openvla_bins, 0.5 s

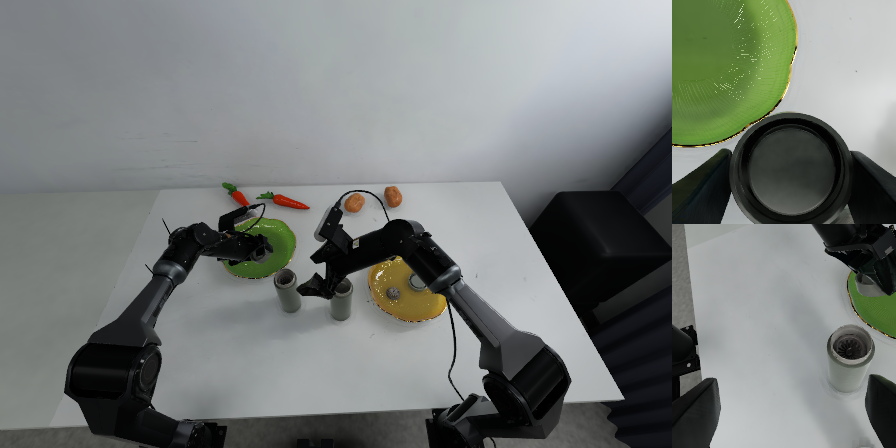R -54 101 623, -75 37 55, 24 -62 75, 81. L -206 76 811, 39 20 90, 89 -33 -32, 60. Camera 854, 0 -64 -77

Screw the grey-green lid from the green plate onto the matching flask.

156 121 81 162 81 156 209 157 125 59 136 171 86 48
